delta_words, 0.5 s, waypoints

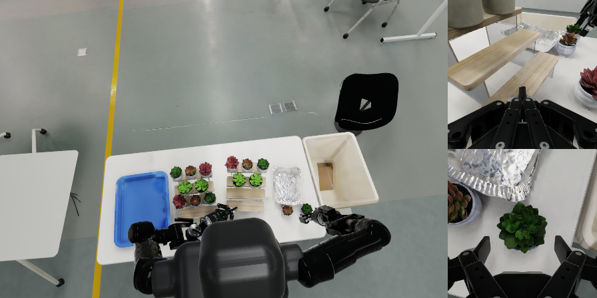R 421 1311 230, -13 94 31, 93 0 37, 85. L 39 1288 246, 78 41 48, 52 0 -85, 0. Camera 1356, -1 91 41, 100 1 0

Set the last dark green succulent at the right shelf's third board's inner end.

R left 3 down 21 away 8 tipaway 1 open 1 L away 1 tipaway 0
